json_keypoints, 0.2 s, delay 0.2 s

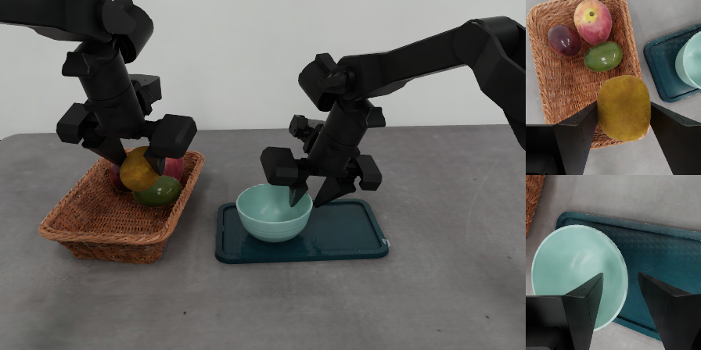R 447 -74 56, 25 29 -92, 25 -94 -23, 40. L 424 175 138, 32 -11 -94, -34 -94 0, 50. Camera -210 29 458, 88 -5 -47, -5 -100 0
{"right": {"points": [417.6, -109.1, 167.0, 439.7, -46.0, 62.9, 455.0, -102.8, 49.2]}, "left": {"points": [385.4, 189.1, 250.7, 412.4, 142.7, 137.9, 436.2, 208.2, 138.2]}}

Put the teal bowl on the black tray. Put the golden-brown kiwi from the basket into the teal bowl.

{"right": {"points": [396.4, -148.1, 226.3, 419.0, -86.7, 121.7, 433.4, -140.2, 108.9]}, "left": {"points": [382.9, 115.2, 250.4, 405.5, 72.4, 137.1, 431.5, 122.0, 137.4]}}
